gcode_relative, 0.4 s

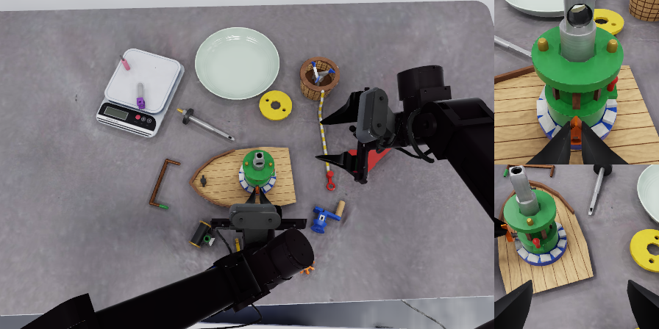R 399 -133 142, 14 75 -64, 98 -19 0, 71. L 313 -8 70, 86 0 -51, -1 -100 0, 8. Camera 148 13 748, 32 0 -95, 0 -100 0

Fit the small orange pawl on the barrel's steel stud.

T1 G91 G1 X0.0 Y0.0 Z0.0 A0.0 B0.0 C0.0 S69.7
T2 G91 G1 X-0.2 Y0.9 Z-0.4 A0.0 B-0.1 C-0.7 S0.0
